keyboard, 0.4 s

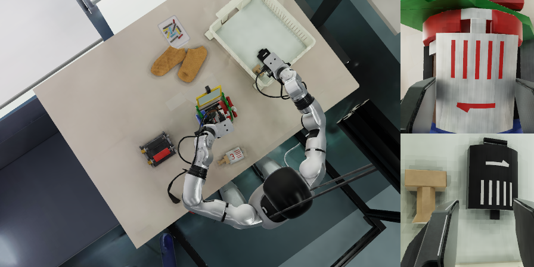R 270 1359 453, -28 75 59, 69 -27 67, 32. L 59 1353 232, 32 73 61, 40 48 -78, 50. Camera 1474, 0 99 13, 100 0 0

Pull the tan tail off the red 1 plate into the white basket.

L> d2 f4 w2 k3 q5 j7 x11
